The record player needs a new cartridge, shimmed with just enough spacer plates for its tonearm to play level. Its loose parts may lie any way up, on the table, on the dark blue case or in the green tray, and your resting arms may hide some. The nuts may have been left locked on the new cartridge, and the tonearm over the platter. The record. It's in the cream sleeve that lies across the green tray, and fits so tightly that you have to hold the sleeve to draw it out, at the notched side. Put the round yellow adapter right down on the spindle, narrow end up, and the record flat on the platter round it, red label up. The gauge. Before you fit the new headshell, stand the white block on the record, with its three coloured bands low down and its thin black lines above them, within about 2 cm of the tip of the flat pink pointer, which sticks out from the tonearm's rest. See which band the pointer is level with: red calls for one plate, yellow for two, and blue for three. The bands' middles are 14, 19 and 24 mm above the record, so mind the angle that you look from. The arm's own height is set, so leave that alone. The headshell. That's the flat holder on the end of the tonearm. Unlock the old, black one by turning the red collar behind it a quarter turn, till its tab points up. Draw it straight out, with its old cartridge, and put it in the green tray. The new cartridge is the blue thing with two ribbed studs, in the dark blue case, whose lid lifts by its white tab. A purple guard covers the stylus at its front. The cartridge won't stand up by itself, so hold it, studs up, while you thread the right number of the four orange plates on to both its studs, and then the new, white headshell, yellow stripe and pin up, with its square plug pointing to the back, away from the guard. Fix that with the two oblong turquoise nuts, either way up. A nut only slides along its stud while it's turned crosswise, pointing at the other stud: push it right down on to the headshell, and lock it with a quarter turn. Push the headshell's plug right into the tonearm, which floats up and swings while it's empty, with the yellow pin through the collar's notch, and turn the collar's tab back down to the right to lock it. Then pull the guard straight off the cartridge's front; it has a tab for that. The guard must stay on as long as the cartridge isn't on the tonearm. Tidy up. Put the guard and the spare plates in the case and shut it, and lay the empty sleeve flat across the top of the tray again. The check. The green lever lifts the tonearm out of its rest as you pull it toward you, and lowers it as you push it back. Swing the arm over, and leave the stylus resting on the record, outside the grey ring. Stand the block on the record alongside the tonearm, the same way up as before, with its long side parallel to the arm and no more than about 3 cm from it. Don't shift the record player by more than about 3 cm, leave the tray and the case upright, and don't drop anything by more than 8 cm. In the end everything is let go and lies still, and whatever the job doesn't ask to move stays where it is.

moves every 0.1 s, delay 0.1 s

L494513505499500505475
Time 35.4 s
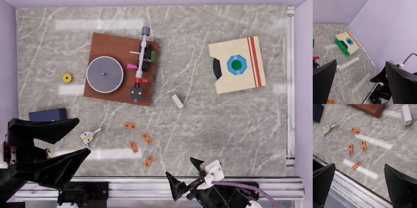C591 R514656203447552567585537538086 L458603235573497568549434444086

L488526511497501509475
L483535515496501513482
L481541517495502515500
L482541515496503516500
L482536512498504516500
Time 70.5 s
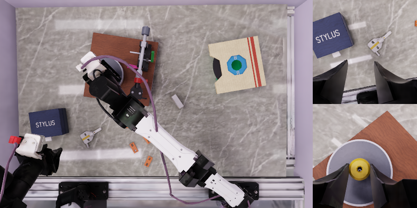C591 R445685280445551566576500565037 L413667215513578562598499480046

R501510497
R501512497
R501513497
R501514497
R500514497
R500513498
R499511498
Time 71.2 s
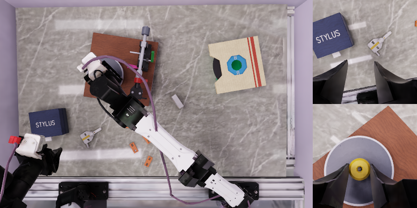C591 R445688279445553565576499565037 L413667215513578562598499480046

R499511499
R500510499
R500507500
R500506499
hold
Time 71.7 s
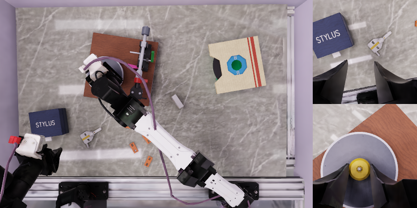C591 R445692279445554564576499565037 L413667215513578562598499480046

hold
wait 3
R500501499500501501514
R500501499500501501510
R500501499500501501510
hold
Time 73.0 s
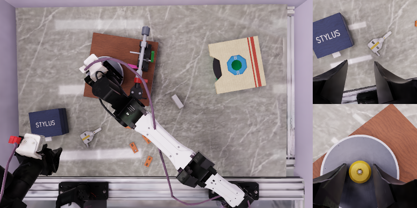C591 R444692280444552565576500565046 L413667215513578562598499480046

R506470494
R507462492504500503500
R507453492509500509500
R512436489513501514500
R512418490516502519500
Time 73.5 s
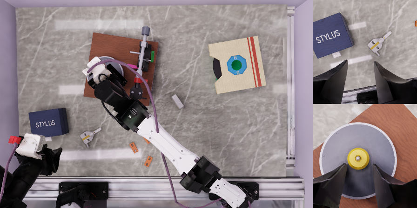C591 R451692274447556563576499565046 L413667215513578562598499480046

R502421499516502519500
R512417502512506521500
R524420503507510521500
R539439501499514519526
R544445505496516518527
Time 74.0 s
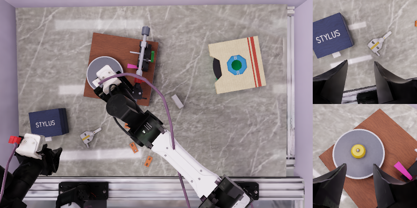C591 R457674270443544570579505561050 L413667215513578562598499480046

R540452511496516517520
R542465510494516514500
R543477506491516512500
R538485503490513510500
R541486503489514510500
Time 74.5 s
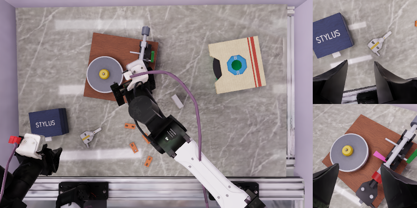C591 R473662271450542576587522545073 L413667215513578562598499480046

R543486503489516511500
R538488502490514509500
R540489502489515509500
R542490502489515509500
R537493501490513508500
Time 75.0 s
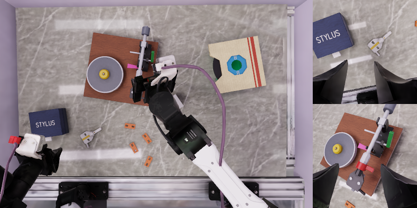C591 R488661272460548578590534525073 L413667215513578562598499480046

R541494501489515508500
R541493500488515509500
R534494499490513508500
R538495499489514508500
R539495498488515509500
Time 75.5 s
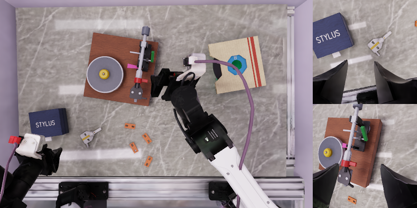C591 R503660273471556578590543503073 L413667215513578562598499480046

R532495498490512508500
R536496498488514508500
R538496497488515508500
R530496497489512507500
R534493498489513508500
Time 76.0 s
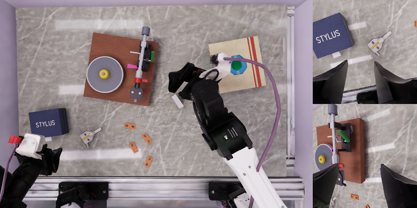C591 R518662272481565574585548480073 L413667215513578562598499480046

R536489499490515509500
R528485500493512508500
R532481501493514509500
R534479501492515509500
R525480501494512508500
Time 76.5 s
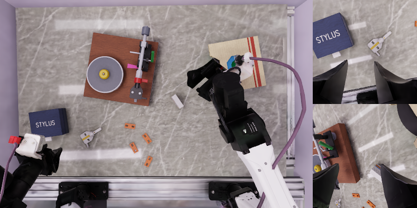C591 R531664272490574566577548458073 L413667215514578562598499480046

R532483501492515508500
R534489499490516508500
R525491499492512506500
R531495501490515506500
R533501501488516506500
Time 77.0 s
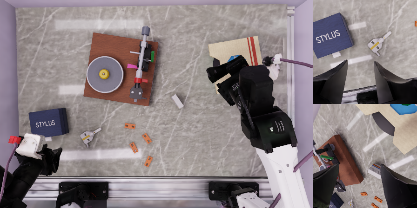C591 R546660271498580560562548438073 L413667215514577562598499480046

R539506501485519507500
R545512502483521507500
R544519499481522507500
R541521498480521507500
R537525497480520507500
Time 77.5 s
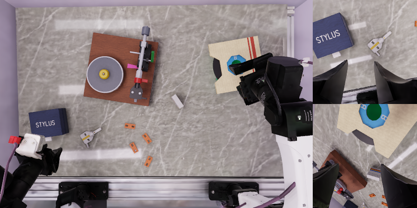C591 R561662272505588548543541420073 L413667215514577562598499480046

R536528496479520506500
R525523496484514505500
R517526495484511504500
R511526495486508503500
R510525498486508503500
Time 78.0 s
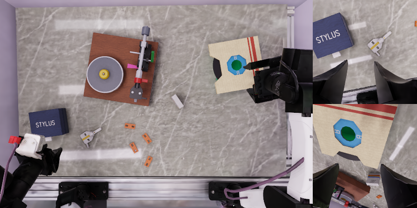C591 R573671271509595529524526406073 L413667215514577562598499480046

R510525499487507503500
R509518499490506502500
R505515498490504502500
R502511498490502502500
R501512499490501501500
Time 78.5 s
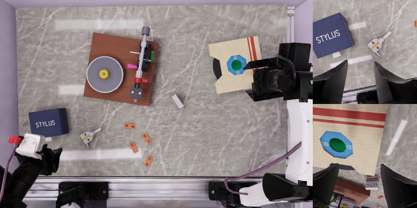C591 R576678271509598517518515403073 L413667215514577562598499480046

R501515497489501501500
R501516494488501501500
R500514495489501501500
R501513495489501501500
R500510495491501501500
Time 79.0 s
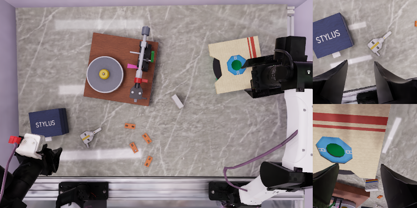C591 R576682272509599510518508402073 L413667215514577562598499480046

R501508495492501501500
R500506495494501501500
R500504495495501501500
R500504496495501501500
R500504496496501501500
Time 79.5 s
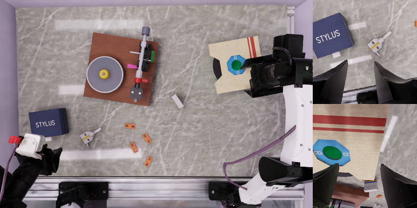C591 R576683272509599506518504402073 L413667215514577562598499480046

R500504497496501501500
R500504497497501501500
R500502498
hold
hold
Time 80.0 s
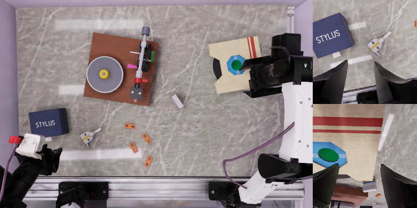C591 R576684271508600502517500401073 L413667215514577562598499480046

R501498501
R501498502
R501498501
hold
hold
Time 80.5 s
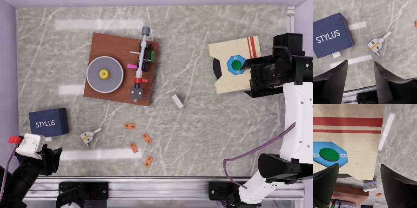C591 R576684271508600502516501401073 L413667215514577562598499480046

hold
R499505499
R499509498
R498510498
R498510498500499499500
R499506502
R499506502
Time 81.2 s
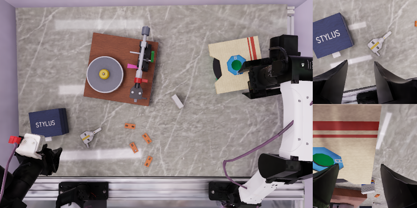C591 R576688269508600499516498401073 L413667215514577562598499480046

R499504502
R499503501503499499500
R499502502503499499500
R499501501503499499500
R498501501
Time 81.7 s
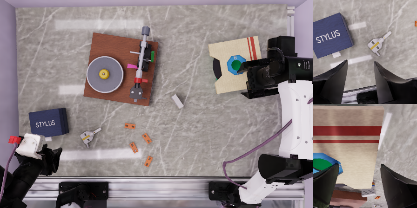C591 R576690269508600499516498401073 L413667215514577562598499480046

hold
hold
hold
hold
R499500501502499499460
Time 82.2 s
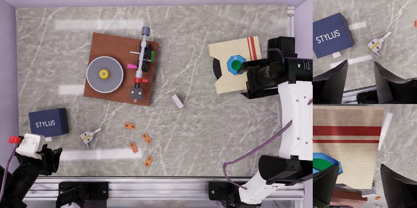C591 R576690269508600500516499401073 L413667215514577562598499480046

R500500501501500499460
R501500499500500499460
R501500497499500499460
R501500497499500499460
R501500498499500499460
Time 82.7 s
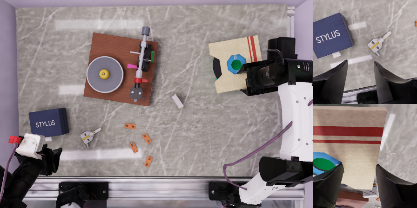C591 R576691271508600503517501401056 L413667215514577562598499480046

R501491498
R501482498
R501474498
R500466500
R499475502
R498489500
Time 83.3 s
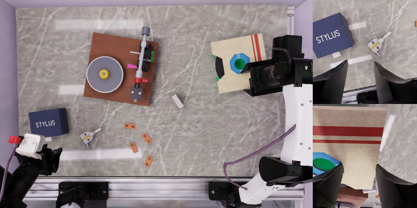C591 R576683270509600504516502401056 L413667215514577562598499480046

R498500497497500501490
R498503499497500501490
R498501502
R498501503
R498500504
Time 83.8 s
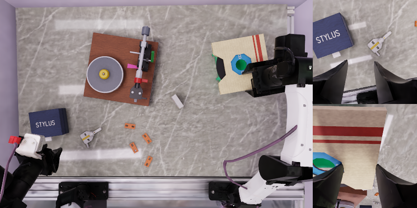C591 R576682269509600501516500401056 L413667215514577562598499480046

R498499503
R498497503
R498497502
R498498501
hold
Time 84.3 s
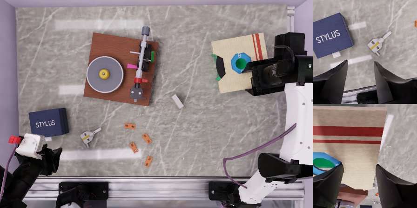C591 R576681270509600502517500401056 L413667215514577562598499480046

R499502500
R499501499
hold
hold
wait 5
R492501487499499502490 L508501502504504502482
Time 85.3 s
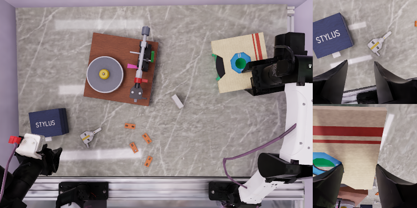C591 R576681270509600502516500401056 L413667215514577562598499480046

R484500475499498504490 L516501504507507503482
R476496464500497506490 L523502505510510505487
R479481477506498505490 L519505504507509504500
R478475477507497505490 L517506505507507504500
R478479479508498506490 L514507507507506505500
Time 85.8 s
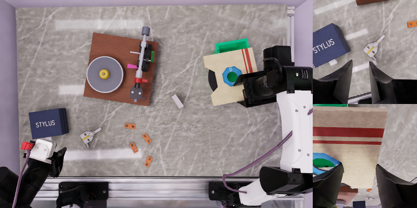C591 R570685259504600494519493402057 L419665216518572567595504470029

R475486469505498506490 L520509508509509506500
R480487476504498505490 L514508506507506505500
R478484479506498506490 L513504508509505505500
R478485479506498506490 L513504509510505506500
R475489468504498507490 L518506509511508506500
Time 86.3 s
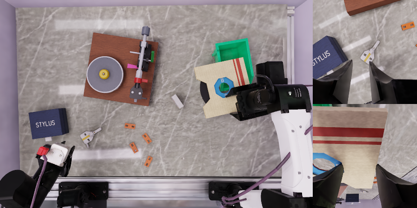C591 R562683247498600495522495403057 L428667218524566571590512458029

R479488475504499506490 L513506508508505505500
R478486476505499506490 L512503510509504505500
R477487476505499507490 L514503511510505506500
R475490468503498507490 L519506510511507506500
R479490475503499507490 L513506508509505505500
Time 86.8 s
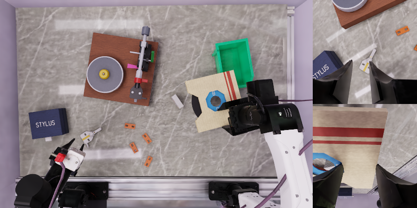C591 R555682236493600494525496403057 L435667219530560574583521449029

R486490488504500505490 L516504511512506506500
R494491500504501503490 L522502514516509507500
R497494503503501502490 L532503514519513509500
R498495503503500502490 L534503515520515510500
R498495503503500502490 L533499518522514510500
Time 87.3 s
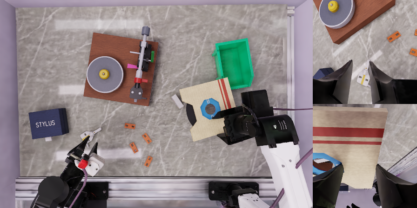C591 R551681230490599494526497403057 L446670220541553575572532438029

R498495503503500502490 L532496520524514509500
R499495502503500501490 L533497520524514509500
R500495502 L535497519524515509500
R500496501 L536495518524515508500
R500497500 L537494517525516508500
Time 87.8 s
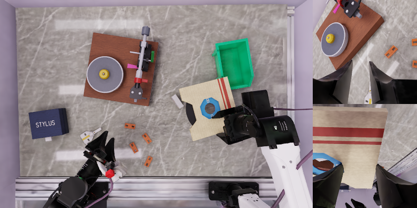C591 R550680231488599496526499403057 L461672223554542573552552432029

L538493516525516507500
L539493515525517507500
L540491513526518506500
L541490512526519506500
L542490509526520506500
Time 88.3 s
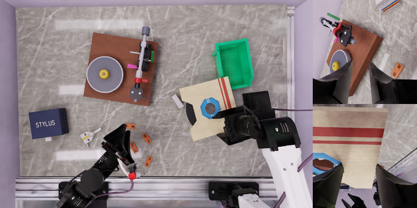C591 R550680231488599497526500403057 L476675229566533567529572437029

L544490508525520505500
L544489507525521505500
L545488506525521505500
L545484506526522504500
L548478507527522503500
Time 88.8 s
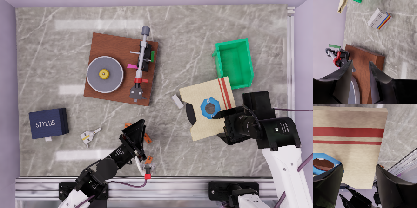C591 R550680231488599497526500403057 L489679231577530557507584446029

L549474508528523502500
L549475507527523502500
L546479505525522502500
L541482502523519503500
L535484500520517502500
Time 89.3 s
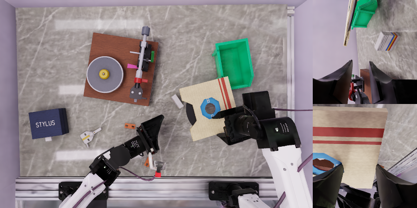C591 R550680231488599497526500403057 L504678235587525542490594466029

L525485498515512501500
L521487498513510500500
L518490498511509500500
L518492499510508501500
L517493499509507501500
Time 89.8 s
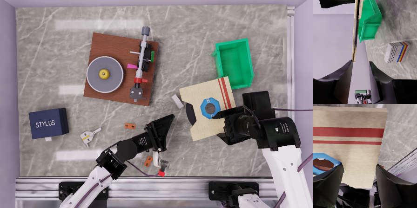C591 R550680231488599497526500403057 L512676236592523532482597482029

L516492499509507501500
L516494498508507501500
L516497498507507501500
L513499497505505501500
L510499497504504501500
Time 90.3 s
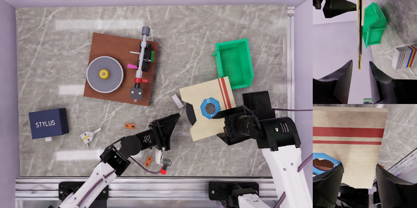C591 R550680231488599497526500403057 L516675237594521528481598490029

L507498496503503501500
L506497496502502500500
L505498497
L505499497
L504499497
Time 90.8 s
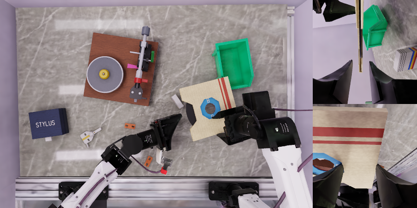C591 R550680231488599497526500403057 L517675237594521526480598492029

L503499499
hold
hold
hold
hold
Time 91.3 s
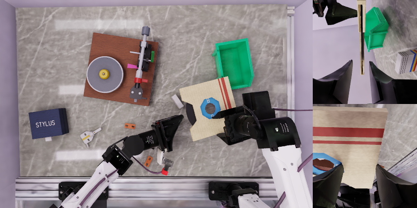C591 R550680231488599497526500403057 L518674236594521526480598493029

L505503502500500499500
L510504504501500498500
L510503504
L511499504502500497500
L509492505503499496500
L510489506503499495500
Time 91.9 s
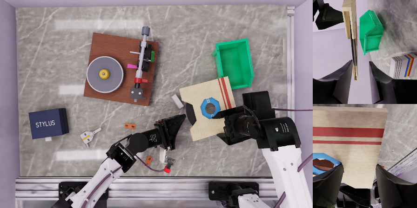C591 R550680231488599497526500403057 L521679236594523524478597492029

L508491506502498496500
L507493505502498496500
L507494506501498497500
L508494506501498497500
L506494506501498497500
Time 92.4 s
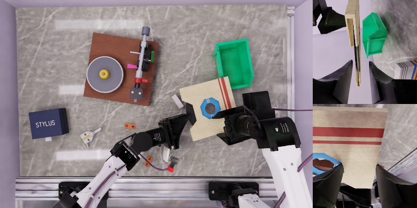C591 R550680231488599497526500403057 L525678237595521523480598494029

L503494504501497497500
L500495503500497497500
L499494503500497497500
L499494503500498498500
L499495503500498498500
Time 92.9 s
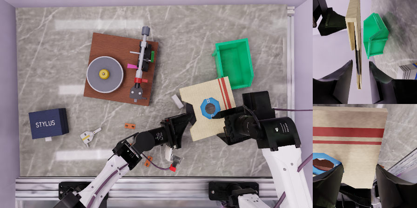C591 R550680231488599497526500403057 L526678238595520523481598495029

L499495503
L499495503
L499497502
L499498501
hold
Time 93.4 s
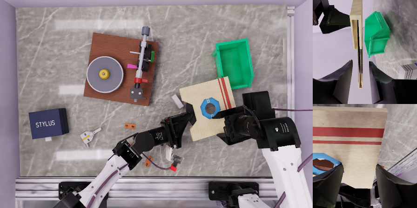C591 R550680231488599497526500403057 L526677238595519525482598494029

L499499500500500500472
L499500500500500500472
L499499500500500500482
hold
hold
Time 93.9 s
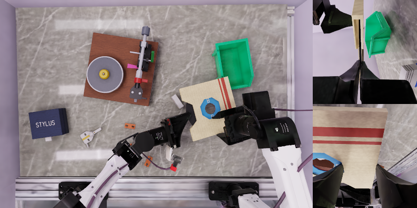C591 R550680231488599497526500403057 L526677238595518525483598495003

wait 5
R502500501 L497500499
R503501501 L495500499
R506501502 L490499497
R509502503 L485498495
R512502503 L477497492
R517504504 L471496491
R522505506 L466496490
R525506507 L464497489
R526507507 L463497488
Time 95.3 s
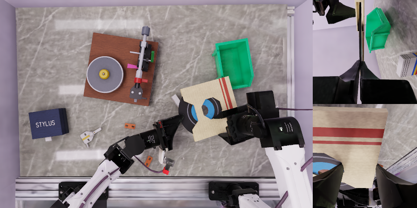C591 R552679231486599497527501404057 L518674236595518526483598494003

R527508508 L463498487
R526508507500500497490 L464498488
R525507507500500496490 L468499489
R523506507500499496490 L474499489
R521506507500499496490 L479501489
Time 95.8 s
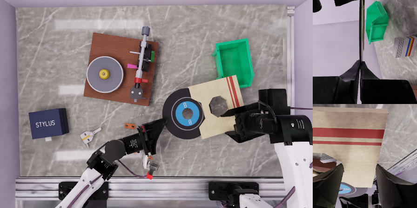C591 R558681232485599497525500403057 L505672234595518527483598494003

R518506507500499496490 L484501489500503501498
R515504507501499497490 L487501490501504500498
R513503507501498497490 L490500490502504500498
R512502506501499497490 L492501490502504500498
R512502505 L493501490502504501498
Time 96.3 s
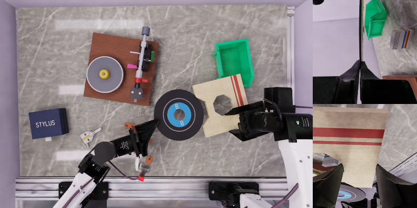C591 R562682234486599497525501403057 L498671233594518528483598492003

R512502505 L493501490502504501498
R512502506 L492501491502504501498
R511502505 L494503491501504501498
R509502505 L497505491501504501498
R507501505 L499505492501504501498
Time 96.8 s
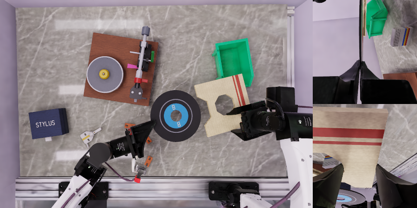C591 R563682234486599497525500403057 L496670232594518528484598493003

R507501505 L499505492501503501498
R507501505 L499505493501503501498
R506500505 L500504493502503501498
R505499504 L500503494501503500498
R502498502 L500501496
